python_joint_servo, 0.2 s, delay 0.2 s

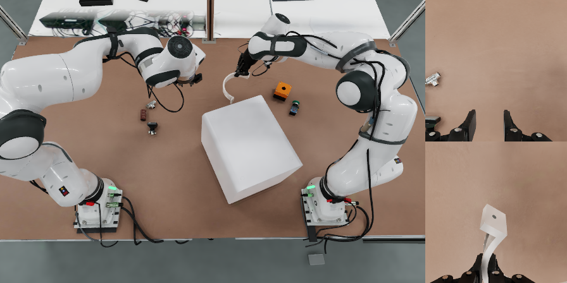R joints 15 25 15 -104 23 138 99, 572 -129 174, -2 40 -92, -100 -7 -1, 10. L joints -50 -3 -3 -122 23 128 -69, 409 113 305, 35 3 -93, 7 -100 -1, 34. Camera -220 21 1130, 40 -2 -92, -1 -100 2
right.servo_j([0.268, 0.441, 0.266, -1.816, 0.397, 2.409, 1.729])
right.gripper.move(0.010)
left.servo_j([-0.870, -0.057, -0.048, -2.128, 0.406, 2.231, -1.205])
left.gripper.move(0.034)

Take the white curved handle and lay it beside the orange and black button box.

right.servo_j([0.163, 0.476, 0.283, -1.779, 0.420, 2.289, 1.463])
right.gripper.move(0.000)
left.servo_j([-0.871, -0.070, -0.047, -2.138, 0.377, 2.228, -1.185])
left.gripper.move(0.035)
